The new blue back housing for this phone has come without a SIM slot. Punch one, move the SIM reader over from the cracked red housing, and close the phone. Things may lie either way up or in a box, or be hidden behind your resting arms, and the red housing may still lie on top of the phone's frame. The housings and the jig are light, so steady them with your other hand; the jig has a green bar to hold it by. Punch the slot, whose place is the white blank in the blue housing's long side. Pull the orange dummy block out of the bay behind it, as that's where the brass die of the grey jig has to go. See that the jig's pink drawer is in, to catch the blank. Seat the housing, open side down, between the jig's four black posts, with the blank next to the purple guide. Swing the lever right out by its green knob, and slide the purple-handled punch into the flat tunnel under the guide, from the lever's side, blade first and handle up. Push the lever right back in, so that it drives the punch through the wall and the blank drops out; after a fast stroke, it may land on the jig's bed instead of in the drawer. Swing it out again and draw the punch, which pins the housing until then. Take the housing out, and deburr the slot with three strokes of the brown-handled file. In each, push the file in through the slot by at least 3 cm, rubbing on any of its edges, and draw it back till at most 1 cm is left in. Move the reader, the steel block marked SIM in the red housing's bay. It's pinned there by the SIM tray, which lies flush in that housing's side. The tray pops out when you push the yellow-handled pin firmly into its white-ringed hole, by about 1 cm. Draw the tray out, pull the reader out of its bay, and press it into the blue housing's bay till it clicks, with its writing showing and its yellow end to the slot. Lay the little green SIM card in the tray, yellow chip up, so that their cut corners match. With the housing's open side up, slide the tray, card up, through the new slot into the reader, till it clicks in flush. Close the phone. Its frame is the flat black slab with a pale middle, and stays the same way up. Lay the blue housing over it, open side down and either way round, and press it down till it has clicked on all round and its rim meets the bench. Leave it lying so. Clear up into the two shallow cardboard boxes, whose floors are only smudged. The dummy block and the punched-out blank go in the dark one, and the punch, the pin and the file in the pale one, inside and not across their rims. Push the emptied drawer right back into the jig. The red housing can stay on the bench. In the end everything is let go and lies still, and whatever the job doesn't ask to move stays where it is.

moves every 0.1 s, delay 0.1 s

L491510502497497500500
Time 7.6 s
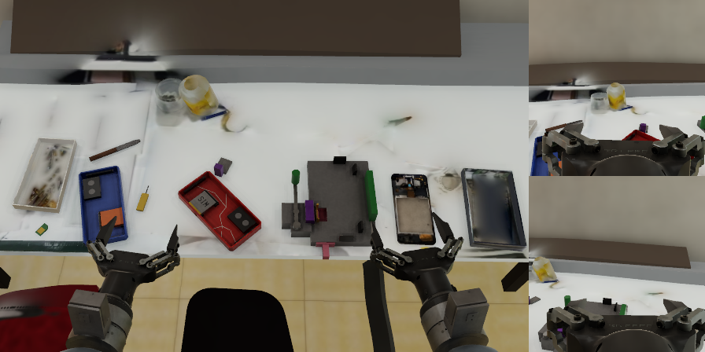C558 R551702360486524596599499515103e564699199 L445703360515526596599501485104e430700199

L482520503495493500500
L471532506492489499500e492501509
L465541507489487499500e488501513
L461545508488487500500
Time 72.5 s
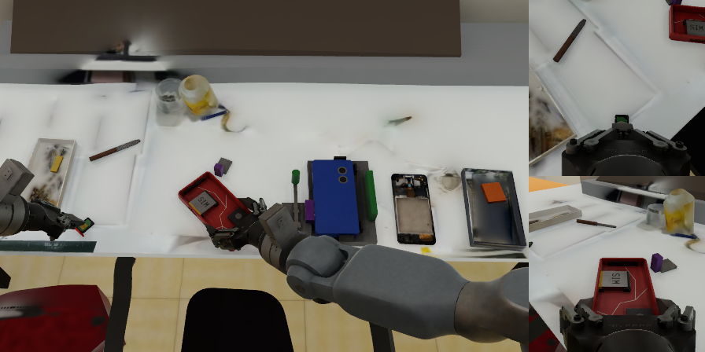C558 R471742384443553563574501567084e578654294 L405741376533587537575500434000e374652261

L501505499e498495502
L498502499
L498499499
L498495499
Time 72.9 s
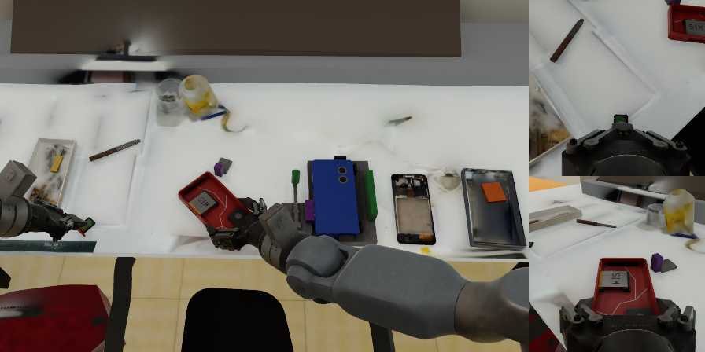C558 R471742384443553563574501567084e578654294 L406742376534586537575499434000e374650261

L499490500500500500527
L500487501500500500527
L500491501500500500522
L501496501501500500507
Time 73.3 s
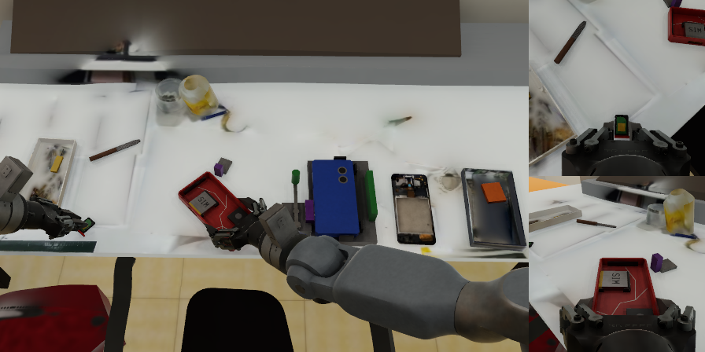C558 R471742384443553563574501567084e578654294 L405739376533587537575500434023e373649261

hold
hold
hold
hold
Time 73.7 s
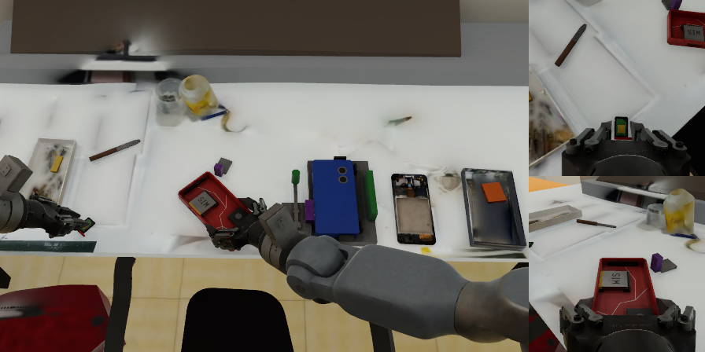C558 R471742384443553563574501567084e578654294 L406738376533587538575500434026e373649260

L513497502507502499522
L526495505514505498522
L545495505518508498516
L557493507519508498505
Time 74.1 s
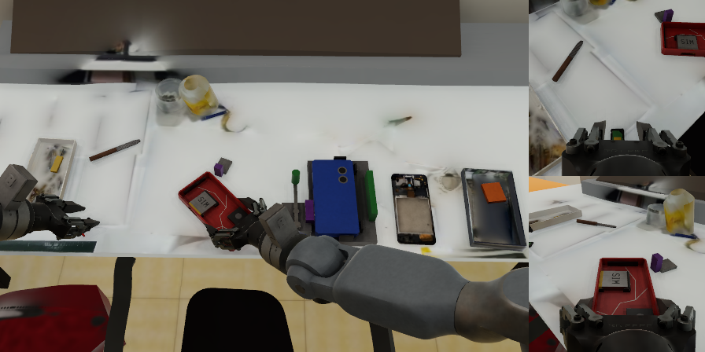C558 R471742384443553563574501567084e578654294 L412736379536580548572509432046e372651257

L564493506508508499500
L565494507496507500500
L567490512491506501500
L562491512489505503500
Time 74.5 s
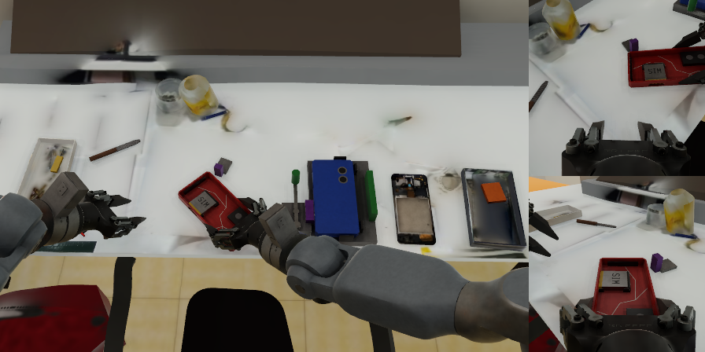C558 R471742384443553563574501567084e578654294 L436734381541577549566512426048e376655260

L553493511490504503500
L546493511491503502500
L531497508493500503500
L522497506495499504500
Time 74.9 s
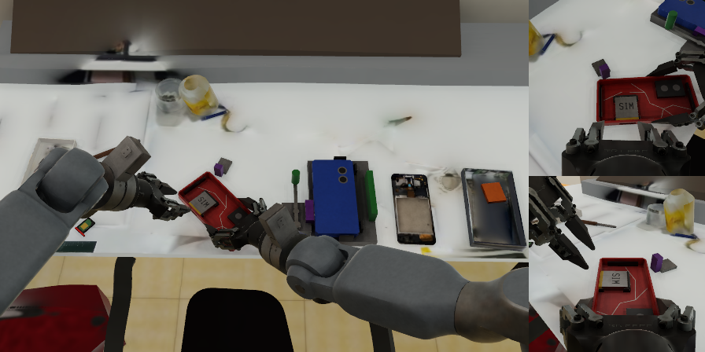C558 R471742384443553563574501567084e578654294 L457732384541584536562503422048e387653276

L505499504497499505500
L500499503e503484510
L497501501
L499500501
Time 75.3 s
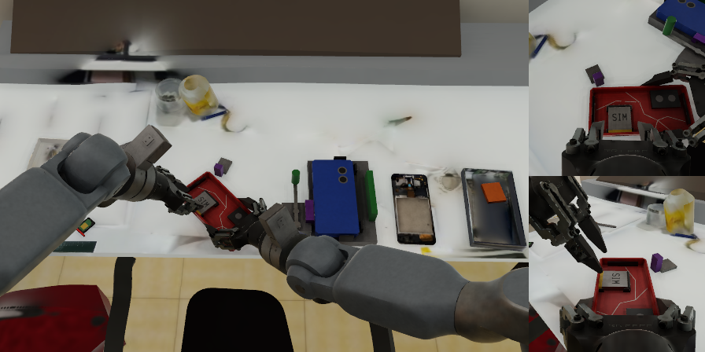C558 R471742384443553563574501567084e578654294 L461732384537587533563503422048e389643284

hold
hold
hold
hold
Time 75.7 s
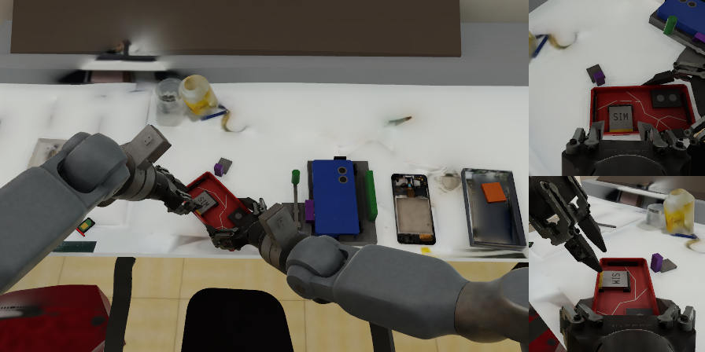C558 R471742384443553563574501567084e578654294 L460732385537587533563503422048e389643284

hold
L505509504499498499500
L509518508498495498500
L508521505498496498500
L502518503498497499500e508498507
L499514502e505493507
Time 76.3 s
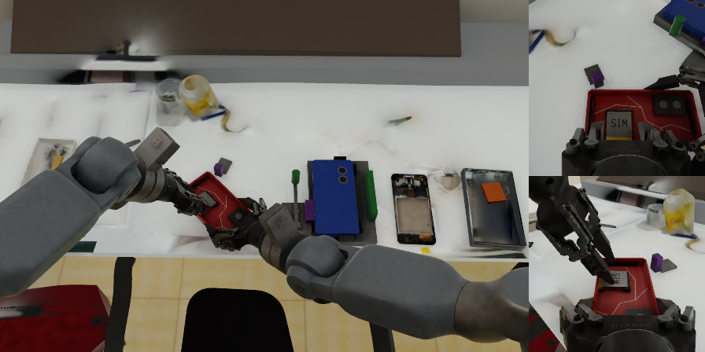C558 R471742384443553563574501567084e578654294 L464737387537587533566499425048e393646286

L498512502
L499507501
L499504500
L500502499500500500460
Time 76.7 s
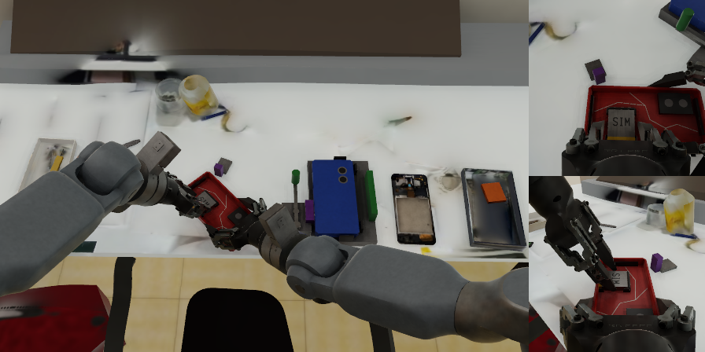C558 R471742384443553563574501567084e578654294 L463741388537587533567499426048e395644288

L500502499500500500460
L500502499500500501462
L499502499500500501463
L499502499500500500463
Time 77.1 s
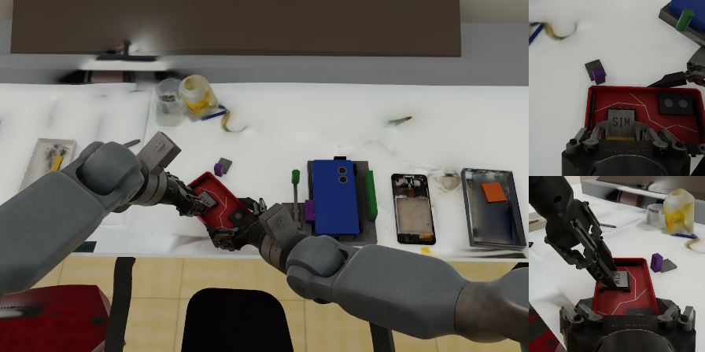C558 R471742384443553563574501567084e578654294 L464741388537587533567499426038e395644288

L499502499
L499502499
L499502499
L499502499
L499502499
L499502499
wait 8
L499499499
L499497499
L499496499
L500494500e498486504
L501490501e498482506
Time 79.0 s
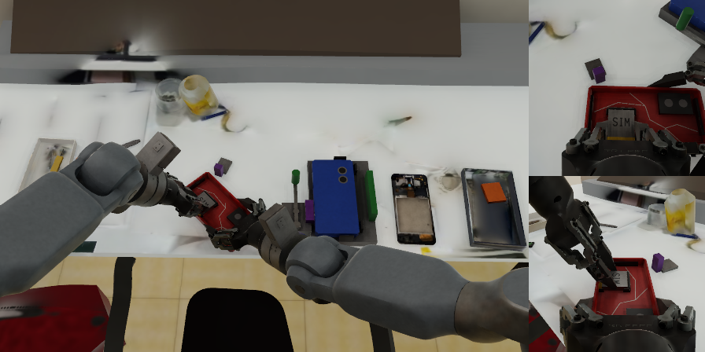C558 R470741383442553563574501567084e578654294 L463741387537587533567499426038e394644288

R501500502 L500487501
R501500502 L501484502
R501500502 L500484500
R501500502 L501488501e498486503
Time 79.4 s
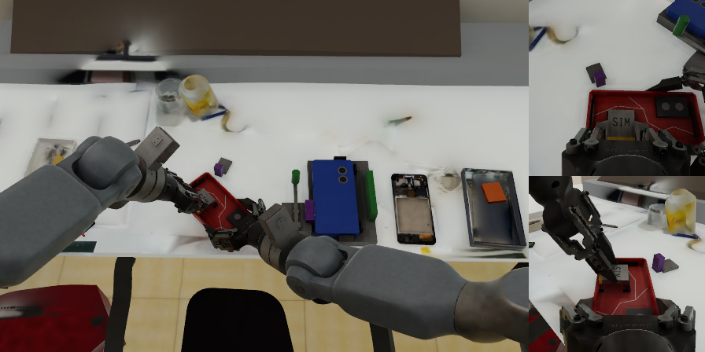C558 R470741383442553563574501567084e578654294 L463737387537587532567499426038e393639289

R501500502 L501493501e500488503
R501500502 L499498501
R501500502 L501498500
R501500501 L501498501
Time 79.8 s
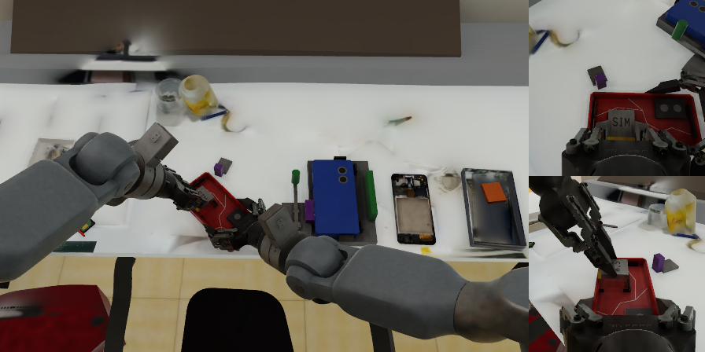C558 R470741383442553563574501567084e577654294 L463735387537587533567499426038e393636289

R501500501 L501498501
R501500501 L501498501
R501500501 L502498500
R501500501 L502498500
R501500501 L502498500
L501498500
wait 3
L492495493500499500490
R500500500 L483491486500497500490
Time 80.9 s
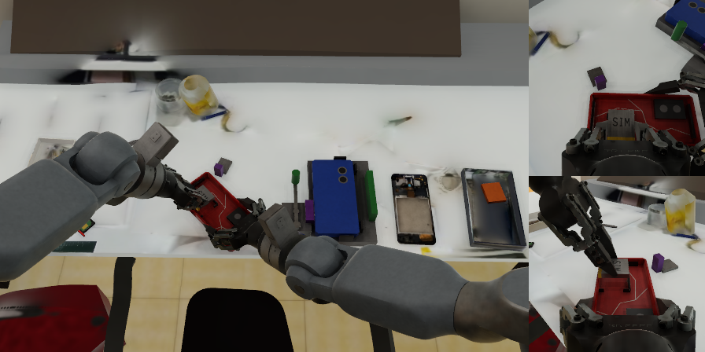C558 R470741383443553563574501567084e577654294 L463734387537587533567499426038e391635288

R500500500500500500518 L469494477501494500490
R500500500500500500518 L465498469501494499490e465487468
R499499500500500500515 L474512472500496499490e478489479
R498495501501500500505 L486520483
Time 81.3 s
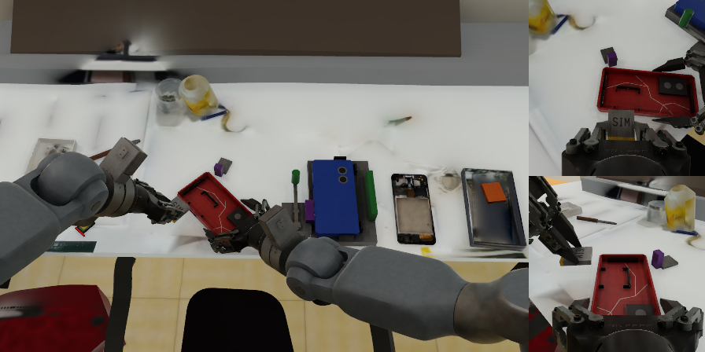C558 R471743383443554563574501567098e577654294 L450733379535586536573500432038e382633280

R497494502 L497519492
R496494501 L496516496
R496494502 L497512500
R496494502 L499511500e505495507
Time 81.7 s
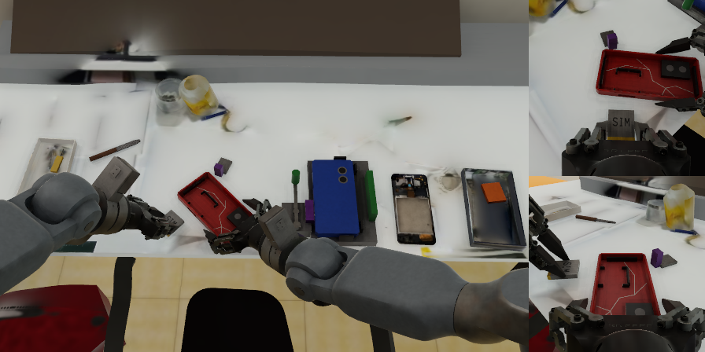C558 R471743383444554563575500566100e577654294 L448739376535586537573499432038e380633278

R496494502 L499507500e503493506
R496494501 L498502501
R496494501 L499500501500499500514
R497495501 L499501500500499500511
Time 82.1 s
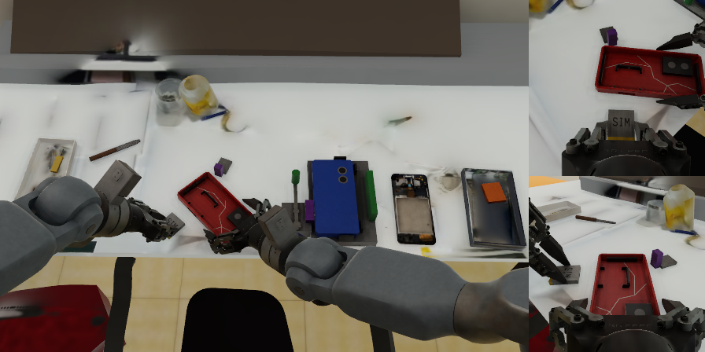C558 R471743383444554563575500567100e577654294 L448741375535586537573499432038e381632280

R497495501 L499501500500500500509
R497495501
R497495501
R497495501
